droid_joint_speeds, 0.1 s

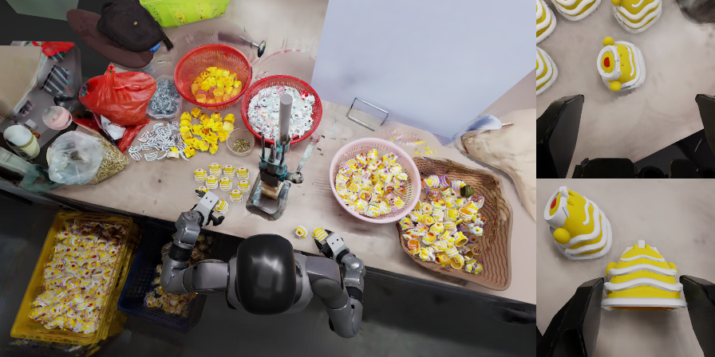R joints 31 -20 -13 -3 4 -9 46, 143 -202 29, 68 46 -57, 58 -81 4, 47. L joints -6 45 1 -33 -8 72 -48, 232 178 79, 39 -37 -84, -65 -76 4, 70. Camera -37 6 1113, 35 -2 -94, -3 -100 1

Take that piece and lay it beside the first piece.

[0.01, 0.00, 0.00, -0.02, 0.00, 0.01, 0.00, 0.95, -0.01, 0.19, -0.04, 0.04, -0.40, -0.04, 0.24, 0.16]
